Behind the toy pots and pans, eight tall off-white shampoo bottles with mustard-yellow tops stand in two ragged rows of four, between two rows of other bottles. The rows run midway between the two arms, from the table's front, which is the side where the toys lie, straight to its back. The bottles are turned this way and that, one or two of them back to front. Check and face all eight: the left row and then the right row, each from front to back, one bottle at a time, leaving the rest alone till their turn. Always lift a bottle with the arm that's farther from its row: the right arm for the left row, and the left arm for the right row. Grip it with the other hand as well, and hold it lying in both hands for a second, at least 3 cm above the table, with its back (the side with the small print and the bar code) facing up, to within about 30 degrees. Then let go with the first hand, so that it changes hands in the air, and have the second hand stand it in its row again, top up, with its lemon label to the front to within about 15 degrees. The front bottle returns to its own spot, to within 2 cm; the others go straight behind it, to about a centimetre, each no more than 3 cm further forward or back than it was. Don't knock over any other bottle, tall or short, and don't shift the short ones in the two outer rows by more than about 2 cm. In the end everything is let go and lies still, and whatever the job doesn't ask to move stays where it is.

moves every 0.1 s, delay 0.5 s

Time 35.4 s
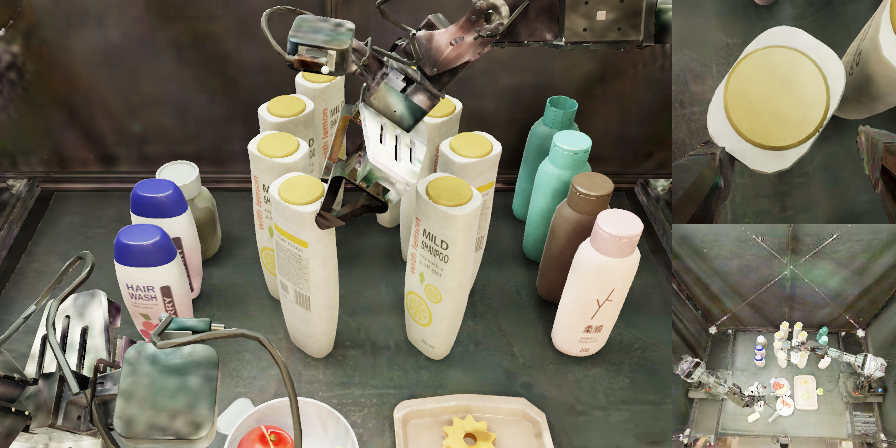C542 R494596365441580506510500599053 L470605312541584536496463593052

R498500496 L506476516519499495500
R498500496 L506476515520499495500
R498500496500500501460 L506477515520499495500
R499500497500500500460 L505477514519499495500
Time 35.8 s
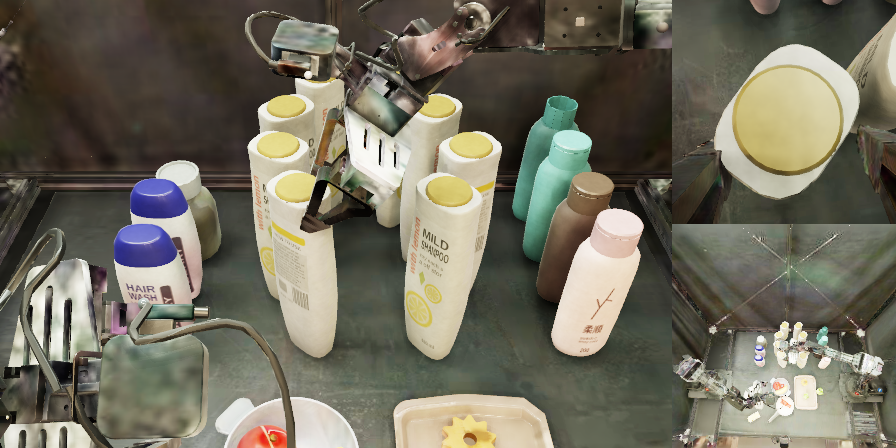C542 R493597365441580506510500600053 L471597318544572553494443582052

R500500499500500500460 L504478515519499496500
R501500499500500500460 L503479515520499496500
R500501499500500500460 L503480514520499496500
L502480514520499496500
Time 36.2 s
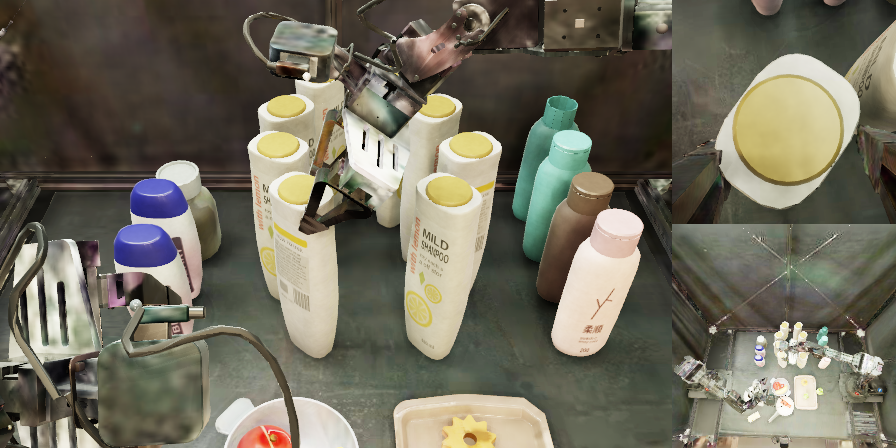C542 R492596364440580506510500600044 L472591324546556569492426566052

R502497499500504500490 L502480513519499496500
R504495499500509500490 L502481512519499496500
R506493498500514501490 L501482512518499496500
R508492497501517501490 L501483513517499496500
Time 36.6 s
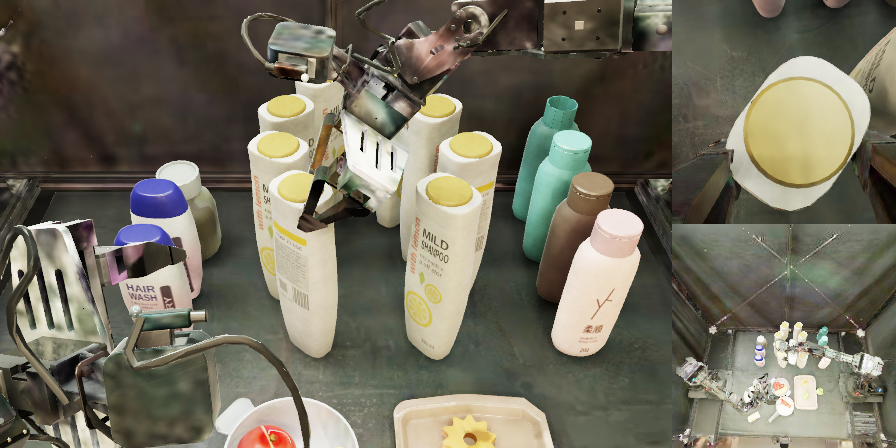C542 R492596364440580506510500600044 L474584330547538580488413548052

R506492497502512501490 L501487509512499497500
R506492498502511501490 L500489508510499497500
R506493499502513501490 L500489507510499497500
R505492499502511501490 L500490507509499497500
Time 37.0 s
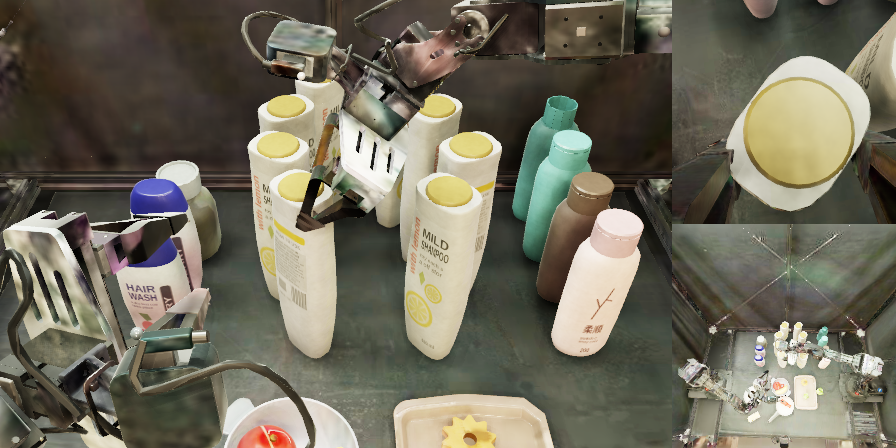C542 R492596364442580511521501598044 L475578334548518586486405528052

R505493499502513501490 L499491507508498497500
R506493500502517501490 L499491506509499497500
R505493501502519500490 L499493504506499497500
R504495501503518500490 L499495503503499497500
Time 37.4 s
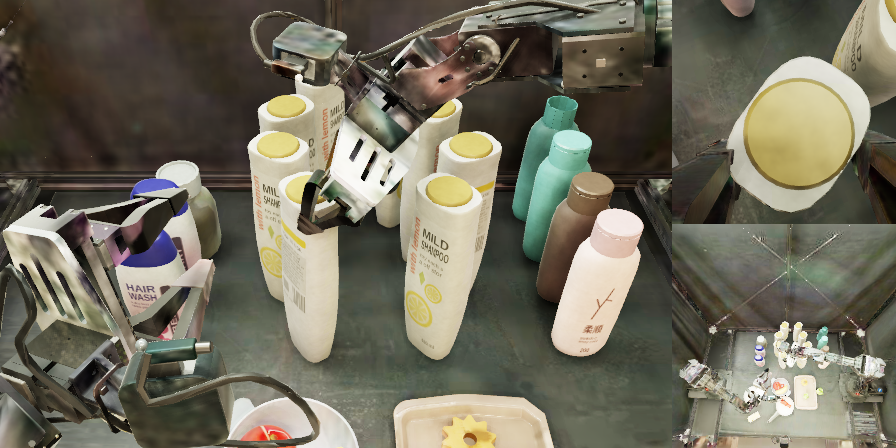C542 R494596363445581521539502592044 L475575336548506587485402515052

R502496503503519500490 L499496502501499497500
R499497504503519500490 L499497502
R499499503503517499490 L499496502
R499499503503514499490 L499497502
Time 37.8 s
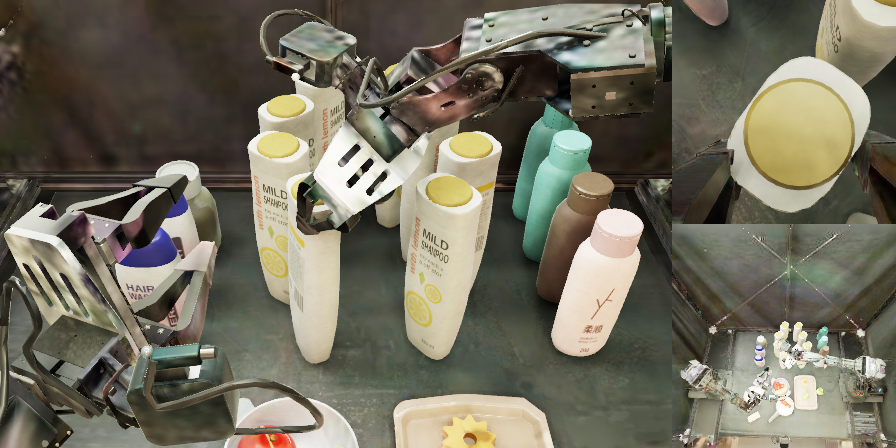C542 R495596363449581531554502584044 L475573338548498588484402507052

R499499503502508499490 L499498501
R500499503502503499490
R500499503
R500498503
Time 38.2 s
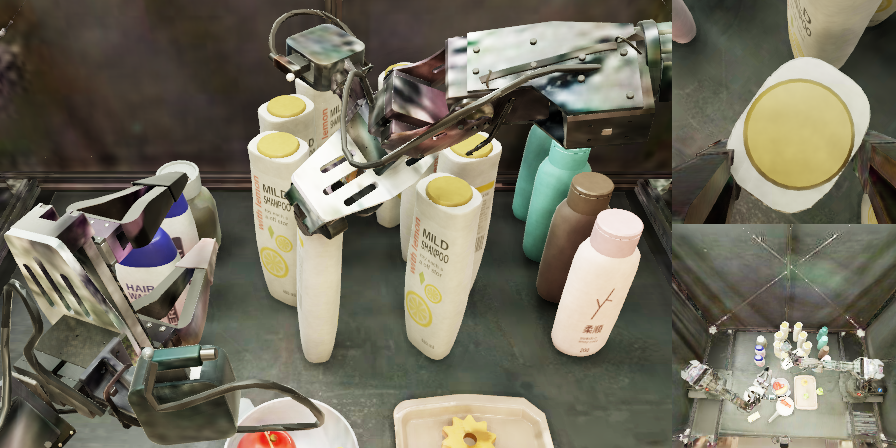C542 R496596362460581544575502566044 L475573338548497588483402506052

R500499503
R500499503
R500499503
R501499503
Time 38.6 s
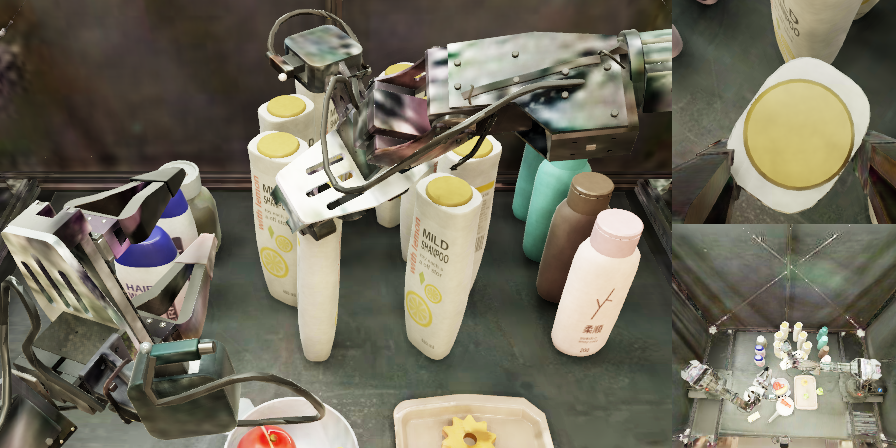C542 R496596362463580547579501561044 L475572338547496588481402505052

R501500503
R500500502
R500500501
hold
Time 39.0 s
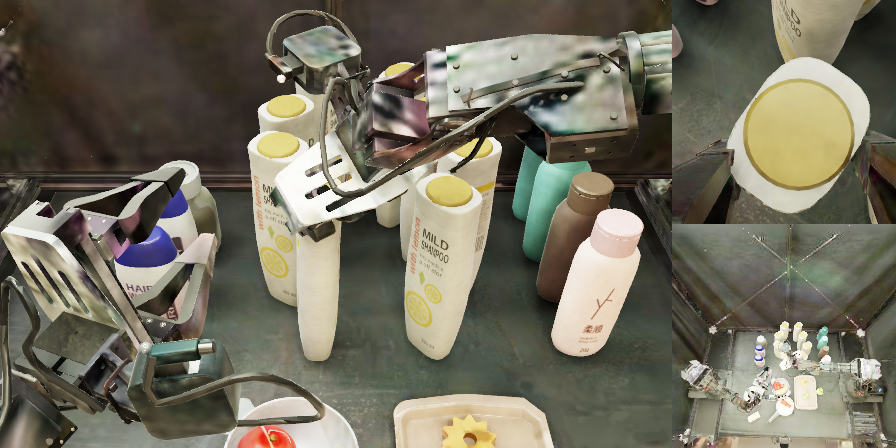C542 R495596362463580547579500561044 L475572338547496588481402505052

R500499501500500500514
R500499501500500500510
R500499501500500500509
hold
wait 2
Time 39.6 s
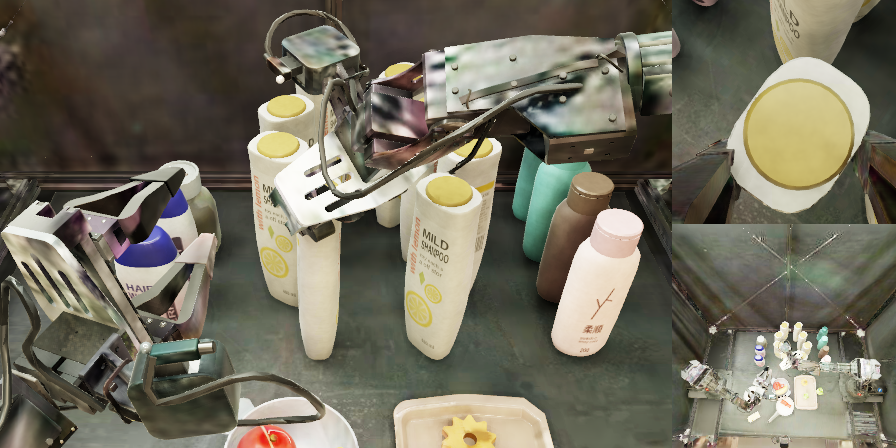C542 R496596362464580548579499561044 L475572338547496588481402505052

hold
hold
hold
R502500497
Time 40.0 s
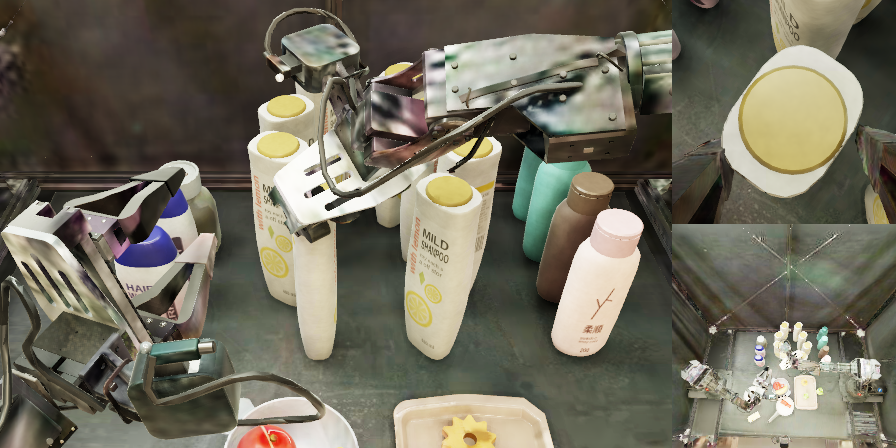C542 R495596363464580548579499561052 L475572338547496588481402505052

R504499495
R508498490
R512497485
R516490479
R518484475
R516480475500491499500
R515480476500484497500
R512481481500479496500
R508482485500478496500
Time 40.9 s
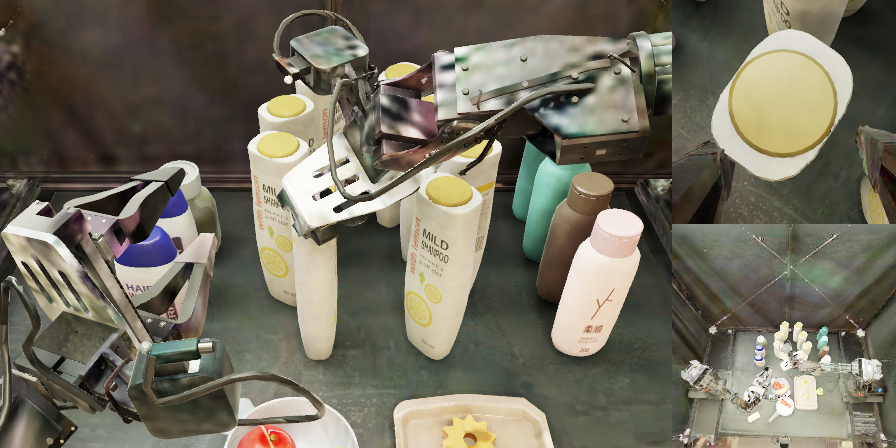C542 R498595360464580548580499560052 L475572338547496588481402505052

R505484491499478496500
R502485496498479497500
R498483501498480499500
R496483503498480499500
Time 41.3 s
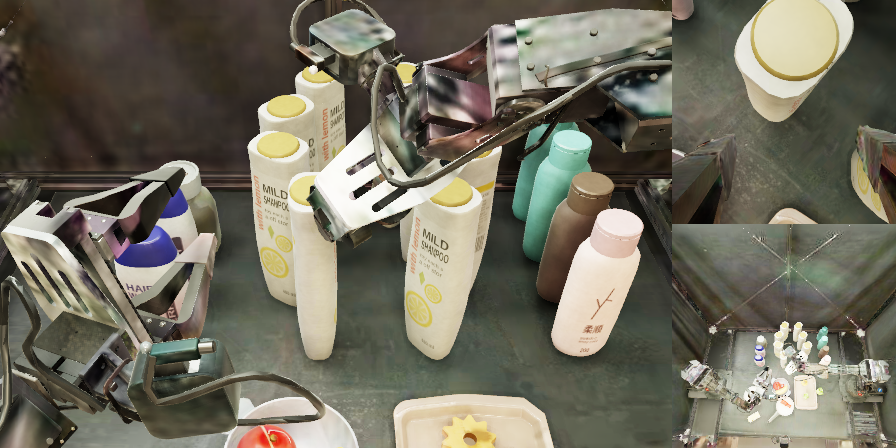C542 R503588353459581542569496573052 L475572338547496588481402505052

R494484505498479499500
R494485506498479499500
R493490508497479498500
R492494509497479498500
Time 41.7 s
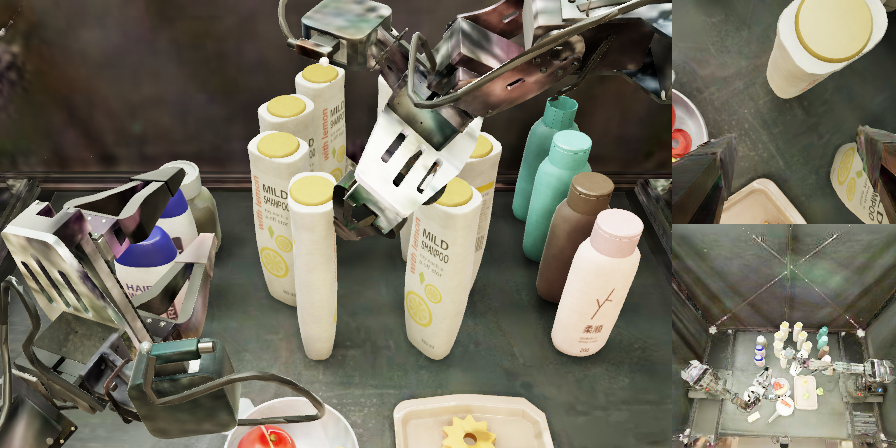C542 R503585351455584531547493588052 L475572338547496588481402505052

R492495510497479498500
R492496510497479498500
R493497511497479498500
R493498511496479498500
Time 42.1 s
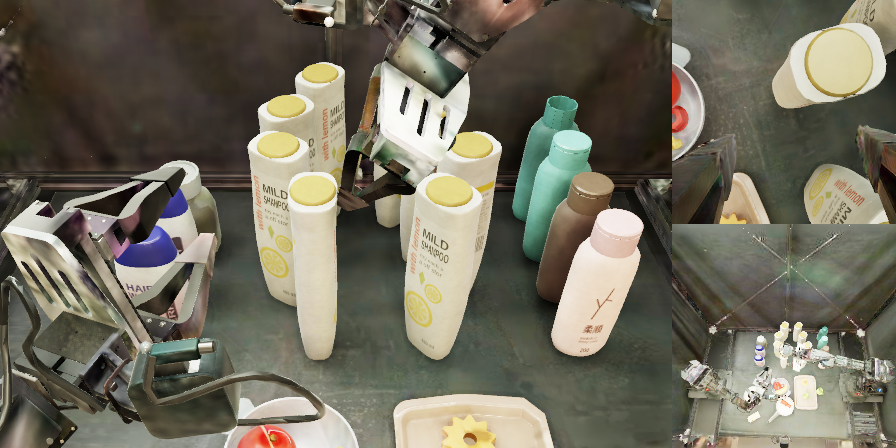C542 R501578354450585515517492598052 L475572338547496588481402505052

R494499511496478498500
R495499511496478498500
R497500512497478498500
R498501512497478498500
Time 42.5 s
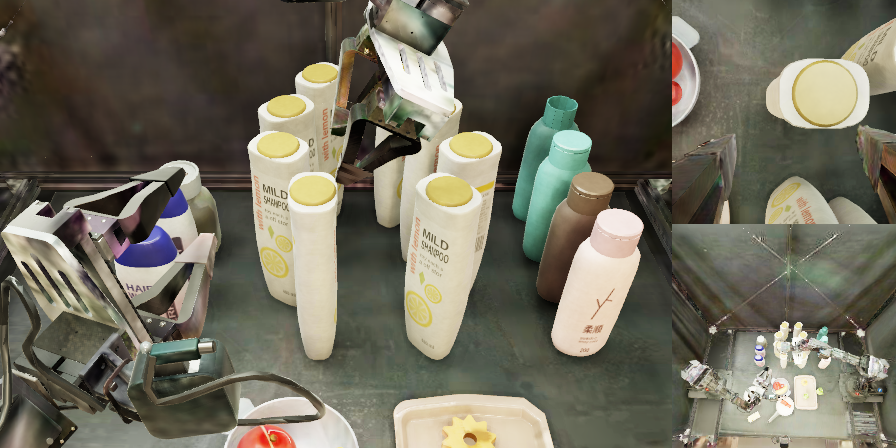C542 R499576358450587502493493599052 L475572338547496588481402505052

R500502511497478498500
R500502510497478499500
R502503508497478499500
R503503508497478499500
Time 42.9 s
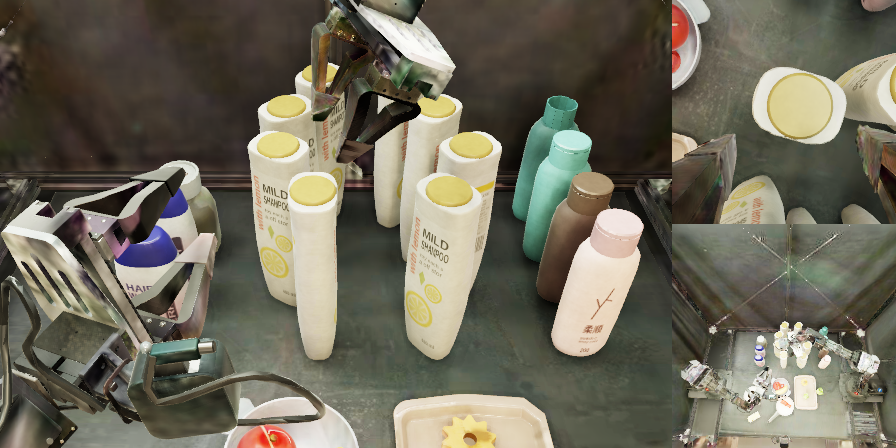C542 R498576364455588485462496592052 L475572338547496588481402505052

R505504506497477499500
R506504506497478499500
R504502502498485499500
R504502500498487500500
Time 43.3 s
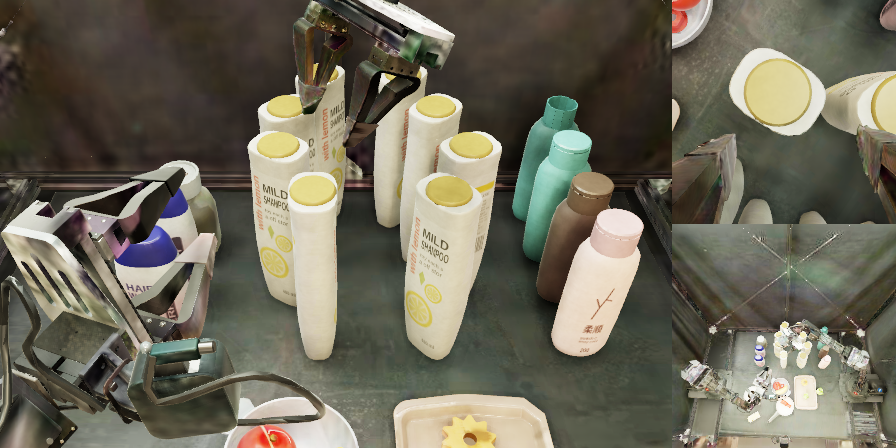C542 R498577369463589473438498578052 L475572338547496588481402505052

R504502498498485500500
R506503499498485500500
R507503498498484500500
R507503497498483501500
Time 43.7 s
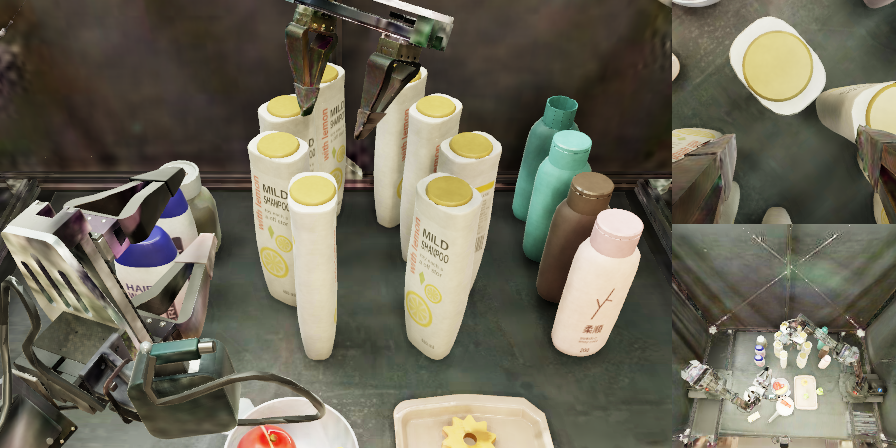C542 R499579372472589464421500562052 L475572338547496588481402505052

R506502496498486501500
R504500497499492500500
R502498497499497500500
R501498497
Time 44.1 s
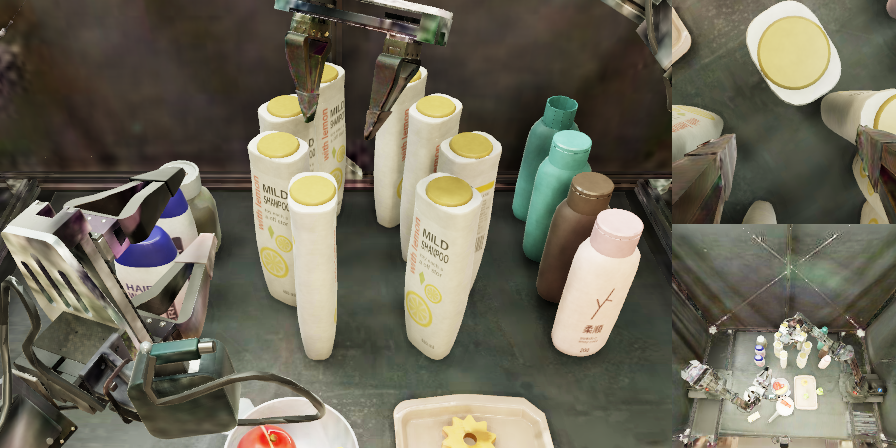C542 R501580372480589459411500545052 L475572338547496588481402505052

R500498496
R500499497
R501498497
R501498497
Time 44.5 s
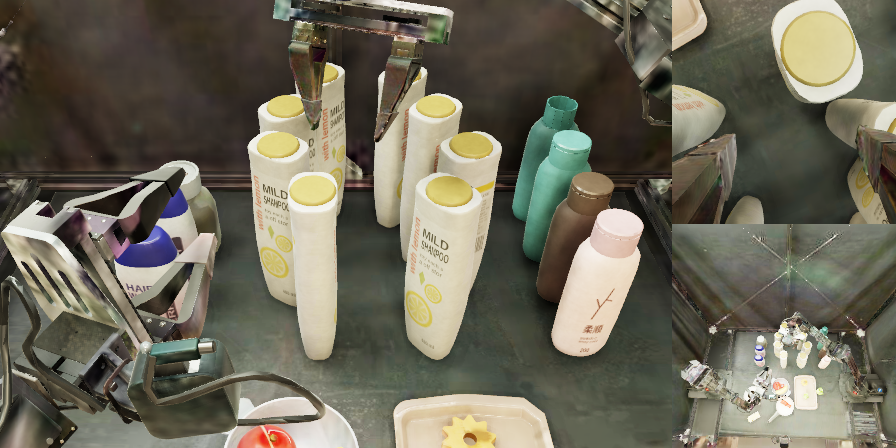C542 R502581372484589456406500535052 L475572338547496588481402505052

R500499497
R501499498
hold
hold
hold
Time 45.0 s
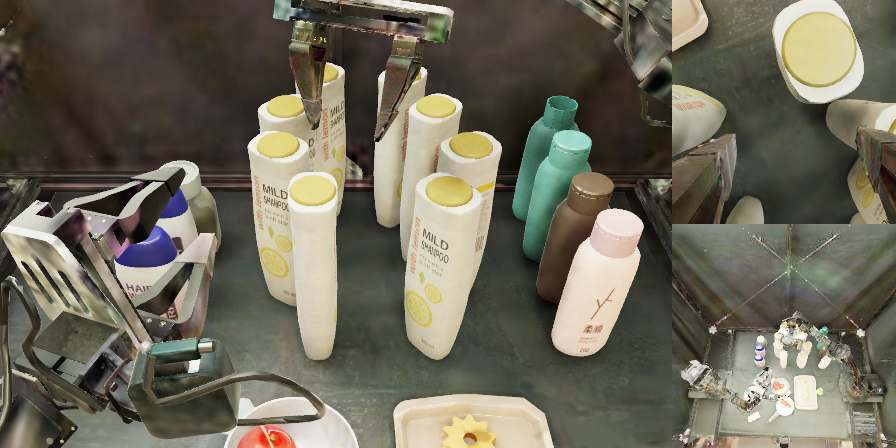C542 R502581372484588456406500534052 L475572338547496588481402505052

R500498500
hold
R490508496 L506500506500499500500
R480518491 L511500512500498500500
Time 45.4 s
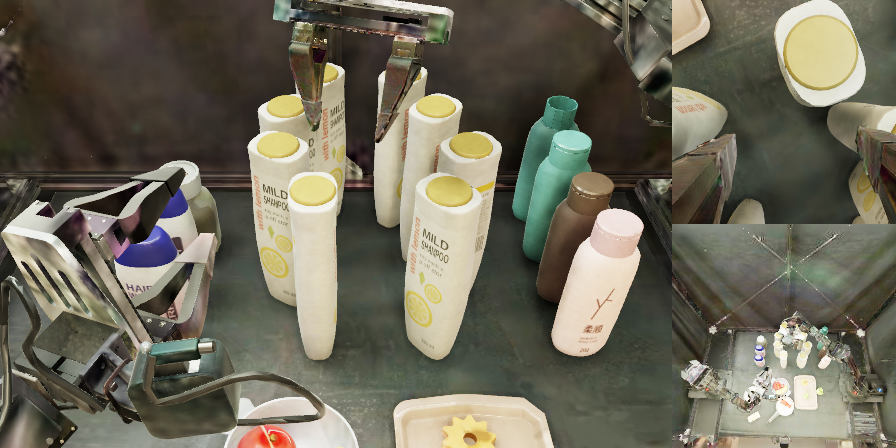C542 R502581372484588455406501534052 L475572338547496588481402505052

R478522490 L512499513
R482528484 L514498515500498498500
R487531482 L516498516500498498500
R490527483499500500500 L512498512
R493516484 L507498506
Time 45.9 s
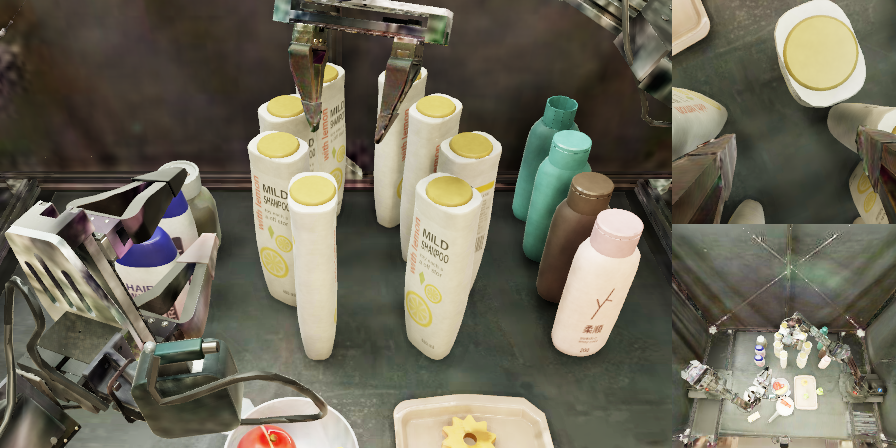C542 R500582372483588456406499535052 L476573340546496589482402505052

R495510487 L504497500
R496507489 L503497498
R498504492 L502498498
R499500495 L502498498
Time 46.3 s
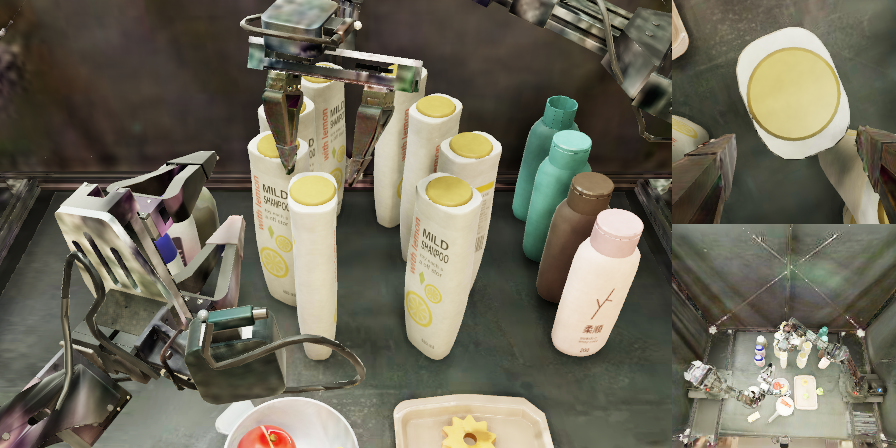C542 R495593367484588454406501534052 L480573346543495590481402504052

R499498497 L502498499
R499497497 L502499499
R499497497
R499497497
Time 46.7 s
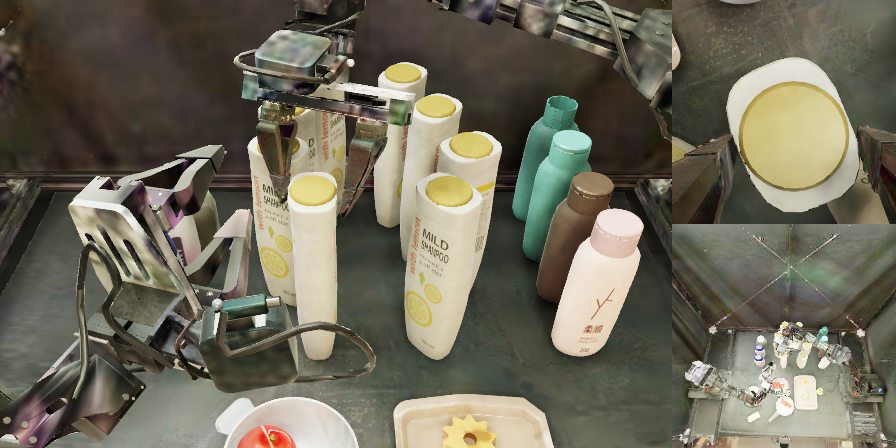C542 R494597364484587454406501535052 L481573346543495590481402504052

R499497497501500500460
R499499497501500500460
R500499499500500500461
R500500499500500500461
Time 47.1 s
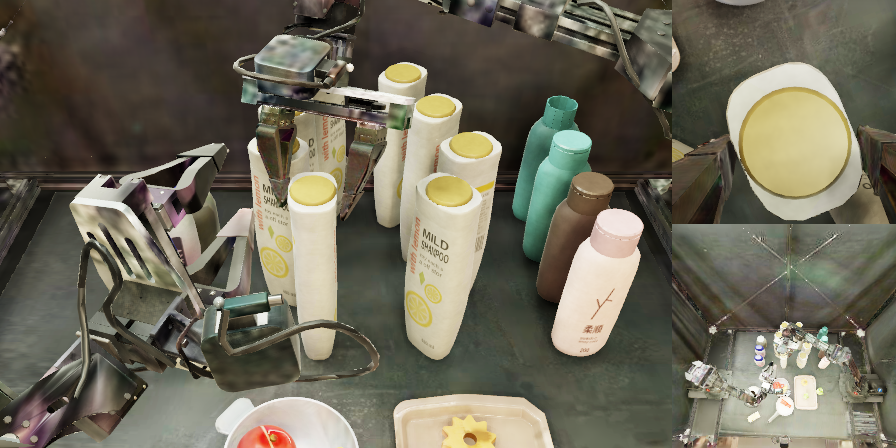C542 R494597364484587454406501535052 L481572345544495590480402504052

R500500500500500500461
hold
hold
hold
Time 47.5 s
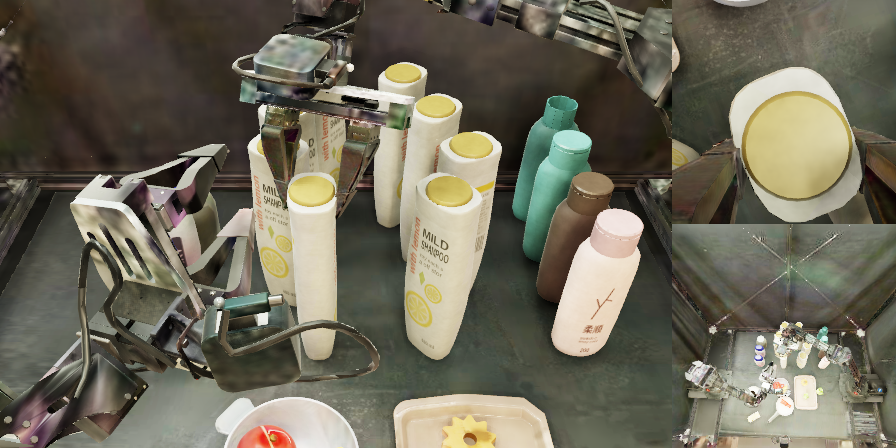C542 R494596363484588455406500534040 L481572345544495590480402504052

hold
R500495500
R500490500
R500479501
R499469501
R502466496500503501490
R504465492500505501490
R506463489500505501490
R506454485502506504490
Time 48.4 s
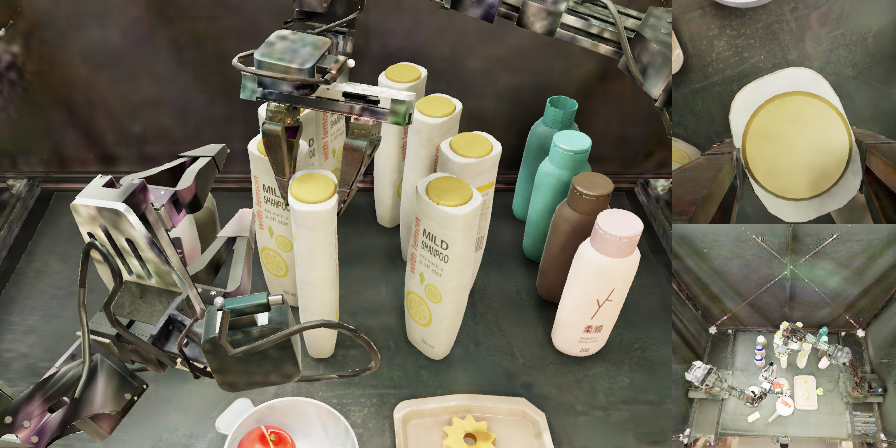C542 R494593363484588455406500534040 L481572345544495590480402504052

R507452484504506506490
R507452484506507507490
R506467488505505505490
R506471488506506506490
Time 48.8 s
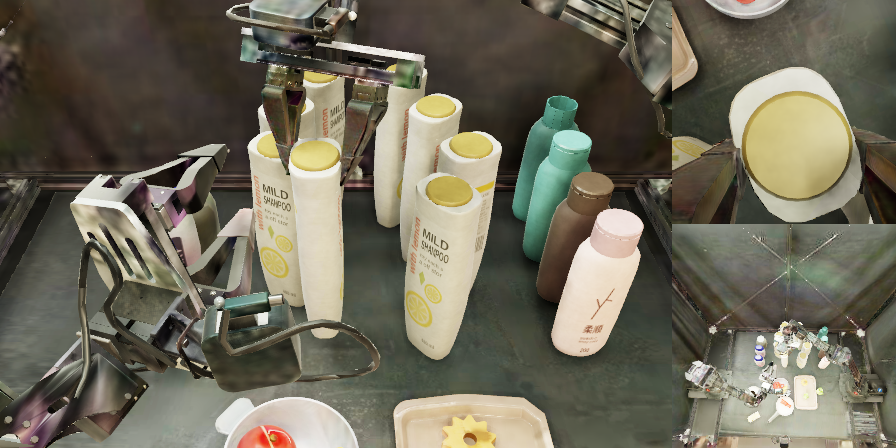C542 R496583361483588456408502539040 L481572345544495590480402504052

R506469486509508507490
R506466485510509508490
R506465481511509510490
R507467479513509512490
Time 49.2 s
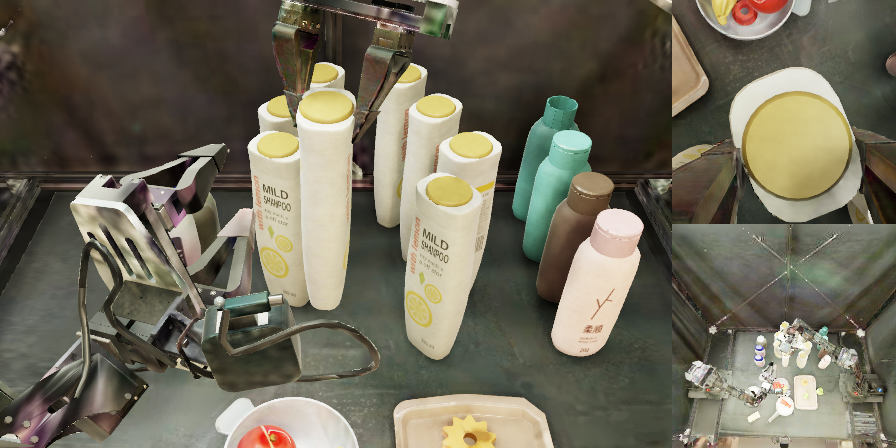C542 R498568356475589462411494545040 L481572345544495590480402504052

R506476486510507510490
R505478484511507511490
R505481485513509511490
R505481484515510514490
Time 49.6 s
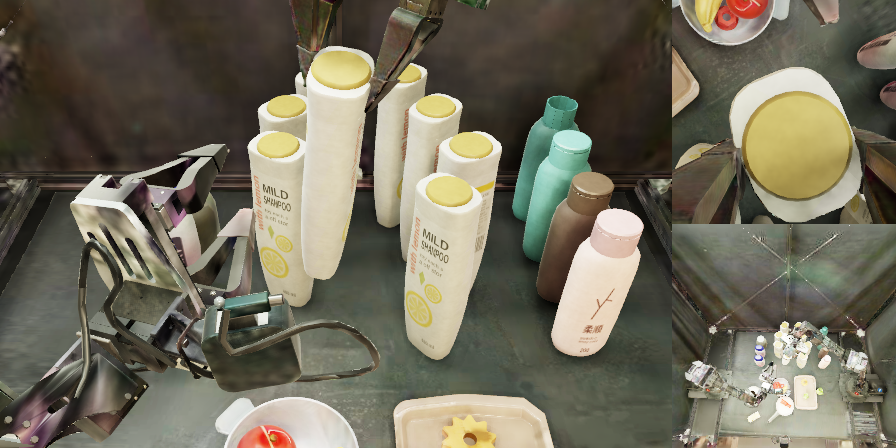C542 R501557350464590475417482552040 L481572345544495590480402504052

R503483481516509515490
R501489486516509516490
R498495490516509516490
R495501494516509516490
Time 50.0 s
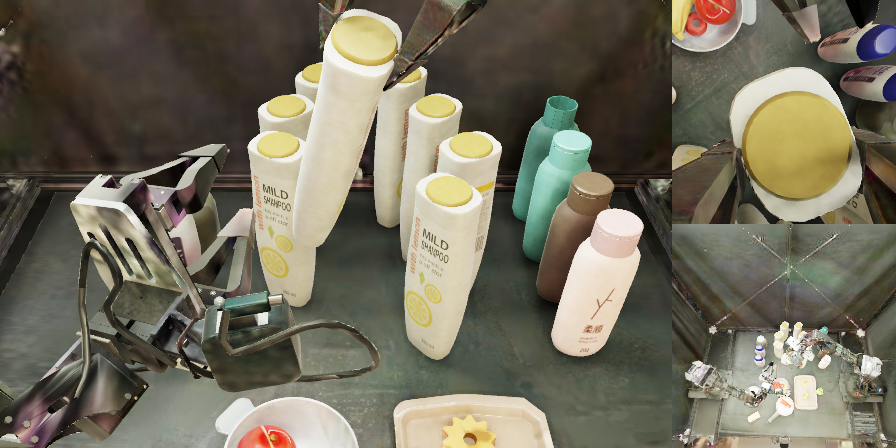C542 R504549344451587492425463556040 L481572345544495590480402504052

R493505497517509516490
R490509500517508517490
R488512502518507517490
R486515506518506517490
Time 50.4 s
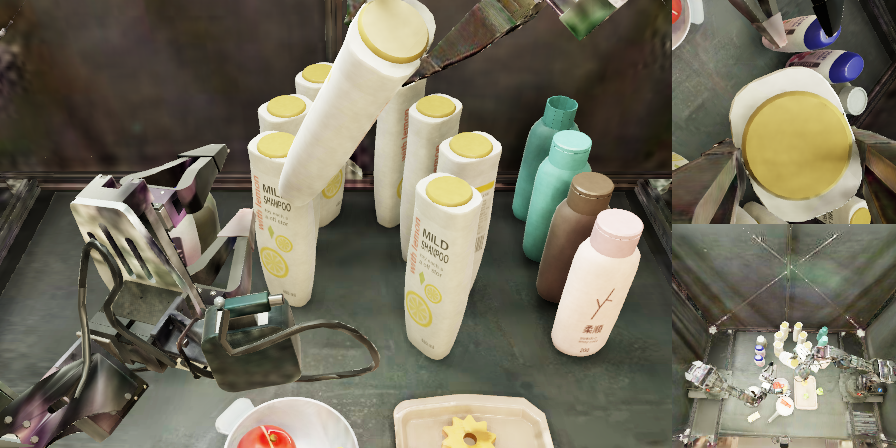C542 R506544337437576513440441554040 L481572345544495590480402504052

R484517507518505517490
R484520511517503517490
R483521512516501516490
R484522513514499514490
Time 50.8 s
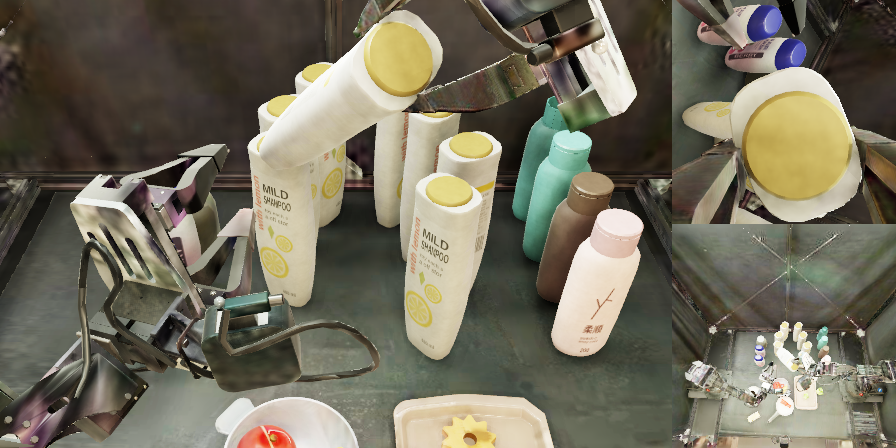C542 R505547335426559532460423549040 L481572345544495590480402504052

R484523515513498513490
R484524517511497510490
R484525518510497506490
R487521514508498503490
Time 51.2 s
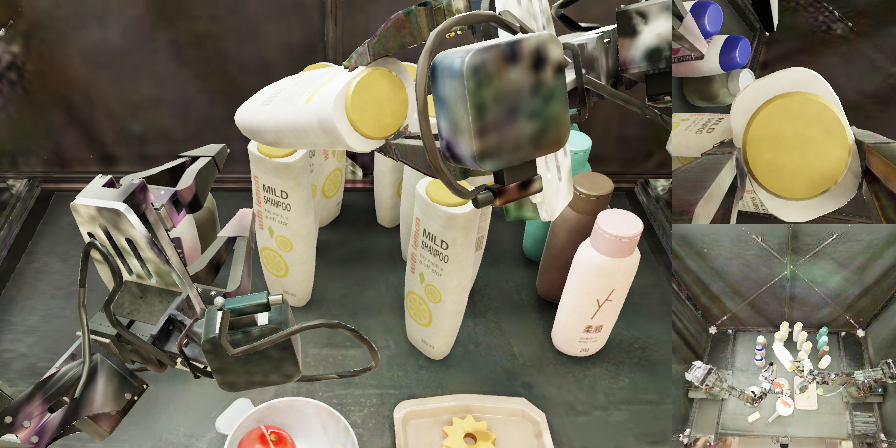C542 R502554338419537545481410539040 L481572345544495590480402504052

R488518512507497502490
R488516511506497502490
R489516512506498501490
R490514511505498501490
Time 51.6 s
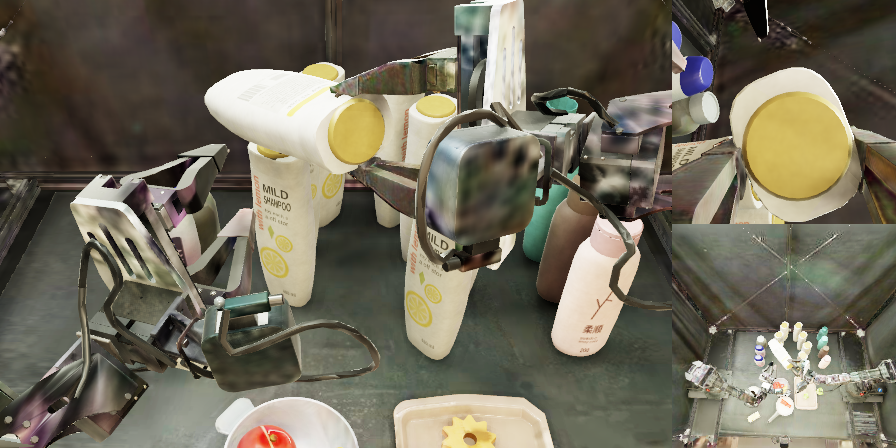C542 R499560342413519545496405532040 L481572345544495590480402504052

R492512508504499499490
R492511507504499499490
R492512509504499501490
R492513510504498501490
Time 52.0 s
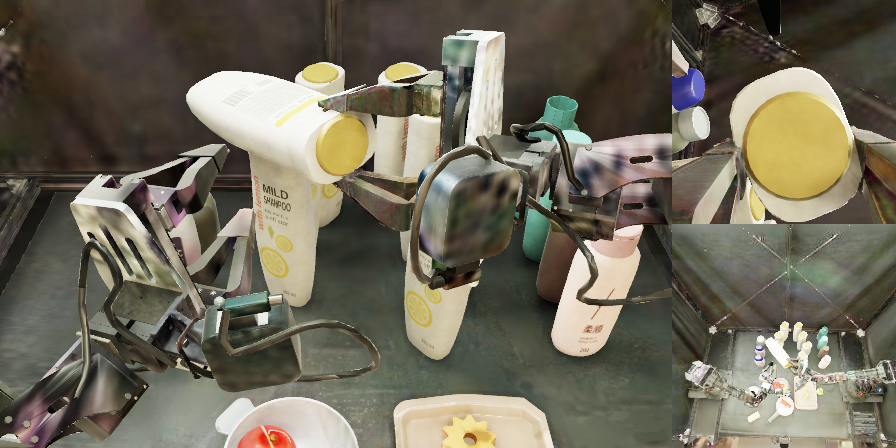C542 R497564345411512543500404529040 L481572345544495590480402504052

R492512511505498501490
R493510509504499500490
R494508506503500499490
R495507505503501499490
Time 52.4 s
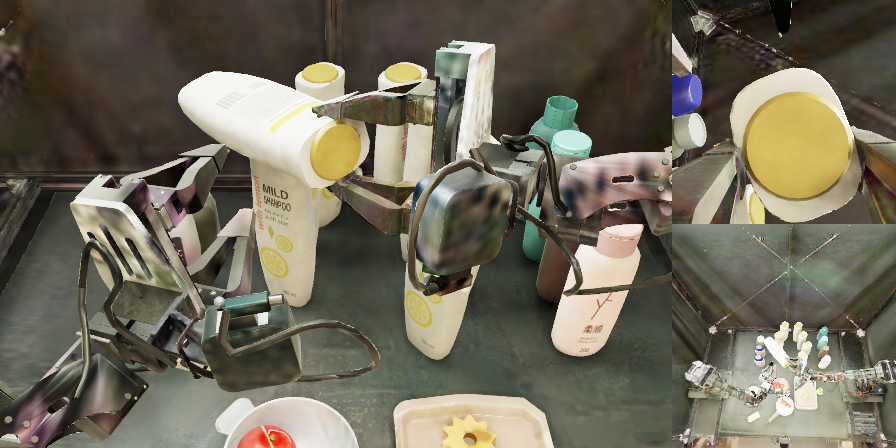C542 R495566346409510540502404528040 L481572345544495590480402504052

R495507505
R495507505
R495507505
R496504504
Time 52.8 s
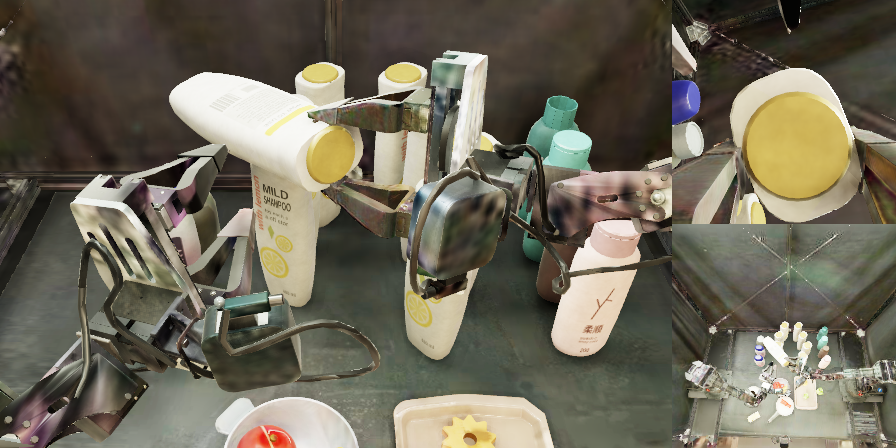C542 R495567347408507538503403526040 L481572345544495590480402504052

R498501504
R499499503
R499498501
R499498500
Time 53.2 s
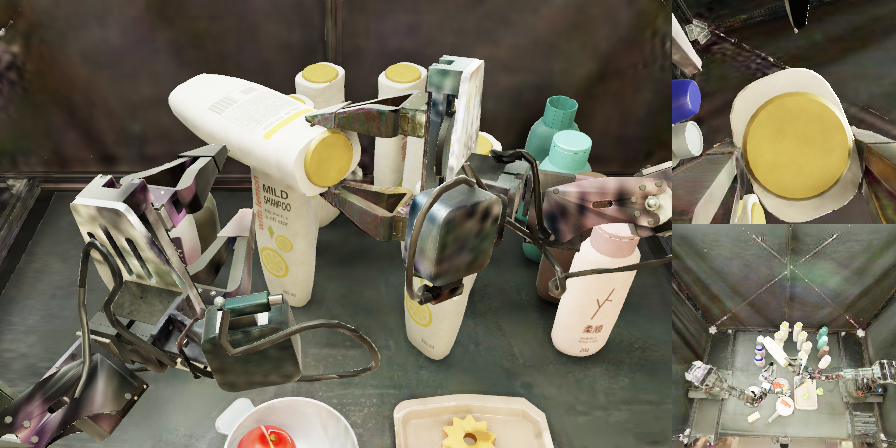C542 R494569347408508539502403524040 L481572345544495590480402504052

R499498500
R500497500
R500497500
R499498500
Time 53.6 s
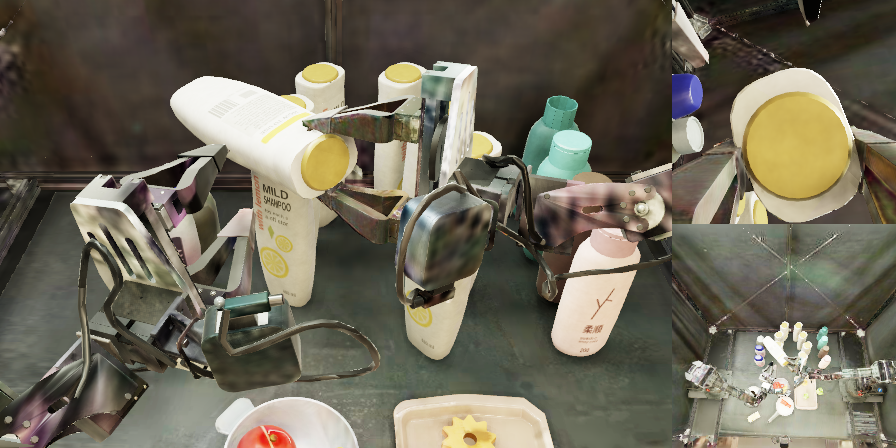C542 R494570348408508540502403524040 L481572345544495590480402504052

hold
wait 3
L506499508499500500500
L512498515498501500500
L510497515
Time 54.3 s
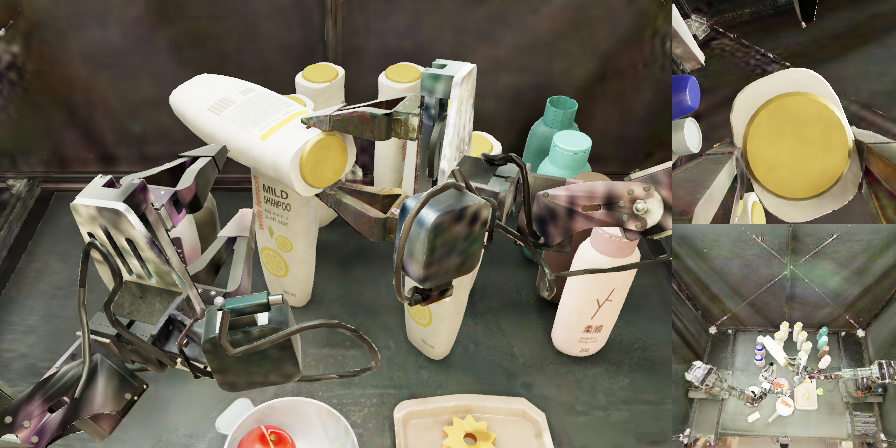C542 R494569349408507540503403524040 L481572345544495590480402504052

L510497516498500500500
L510497513
L509497514498501500500
L508497513
L507497510
L506496509
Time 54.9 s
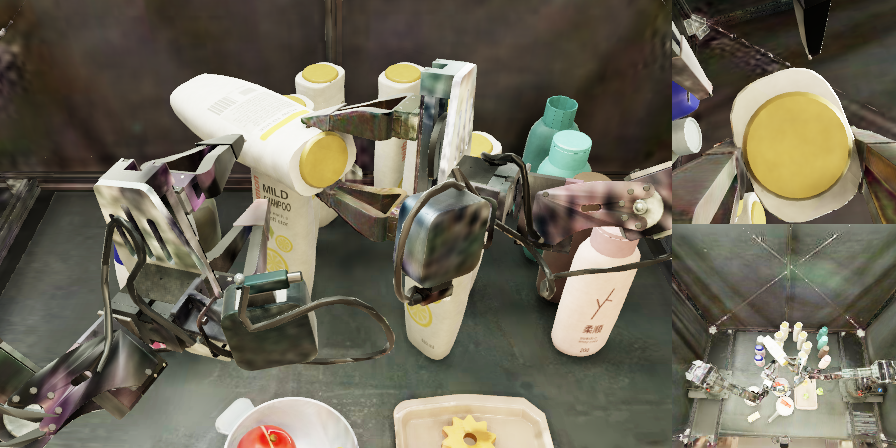C542 R494569349408507540503403524040 L485572349545497589480402507052

L505497508
L505498508
L505498509
L504499507
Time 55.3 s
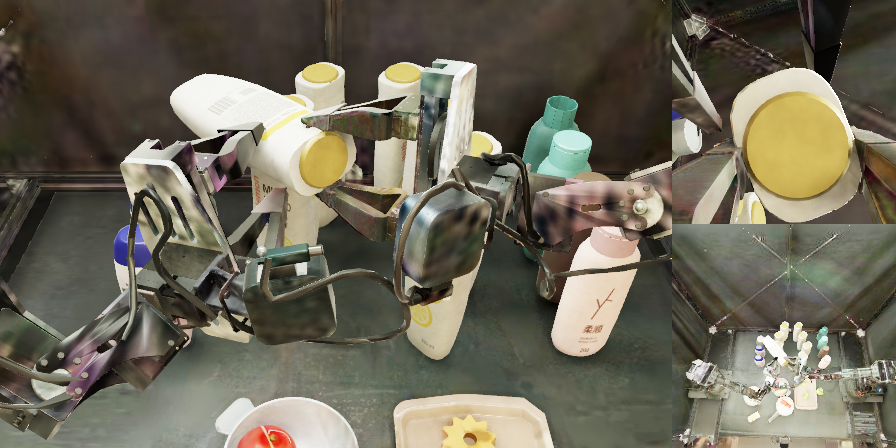C542 R494569349408507540503403524040 L488572353546499589480403510052

L502499505
L501499503
hold
hold
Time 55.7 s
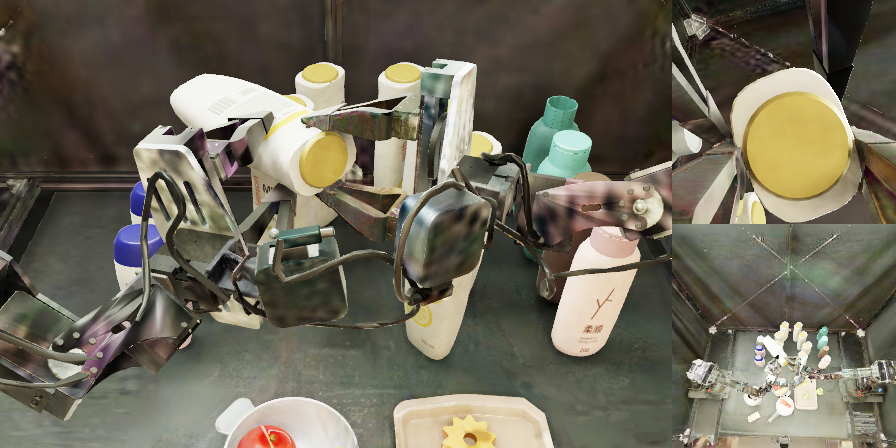C542 R494569349408507540503403524040 L489571355546499589479403510052

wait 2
L500500501501499500460
L500500500501500500460
L500501499500500500460
L500501499500500500461
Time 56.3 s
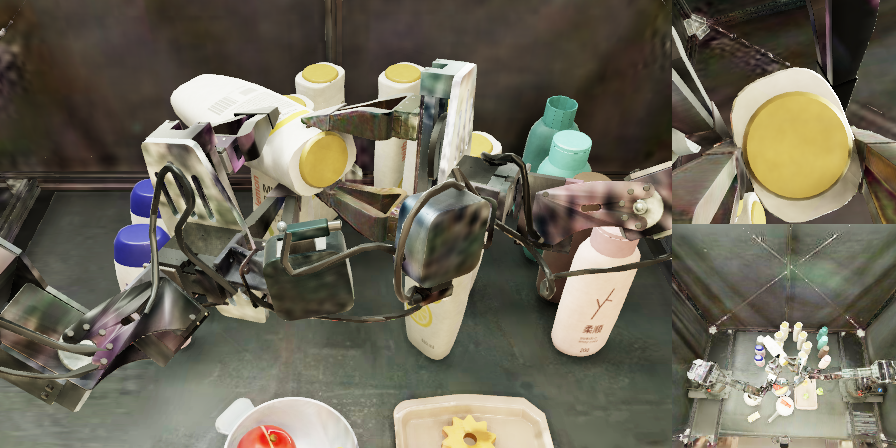C542 R494569349408507540503403524040 L490571356546499589480403510052

L500502499500500500461
hold
hold
hold
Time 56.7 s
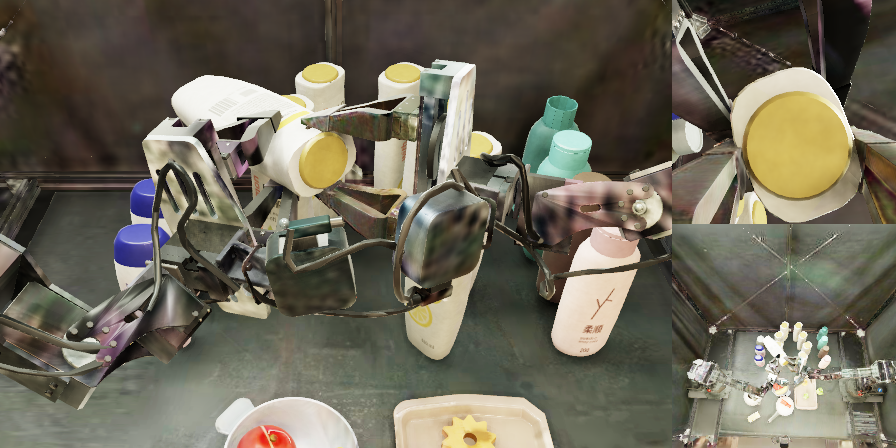C542 R494569349409507540503403524040 L490571356545498589479403509039

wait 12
R501499500500500500514
R500500500500500500514
R500499500500500500512
L500497500
L500496500
L500496500
